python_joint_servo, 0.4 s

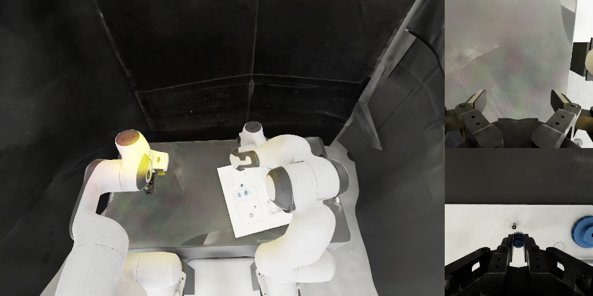R joints -9 16 17 -134 -10 149 -41, 512 -172 79, 1 -1 -100, 20 -98 1, 14. L joints 0 -41 -1 -153 1 112 45, 331 248 311, 1 2 -100, -100 3 -1, 85. Camera -85 -27 1222, 52 -1 -85, -5 -100 -2
right.servo_j([-0.149, 0.276, 0.293, -2.338, -0.174, 2.599, -0.707])
right.gripper.move(0.014)
left.servo_j([-0.006, -0.722, -0.018, -2.665, 0.010, 1.952, 0.789])
left.gripper.move(0.085)

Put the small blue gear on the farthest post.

right.servo_j([-0.138, 0.340, 0.291, -2.296, -0.186, 2.614, -0.687])
right.gripper.move(0.000)
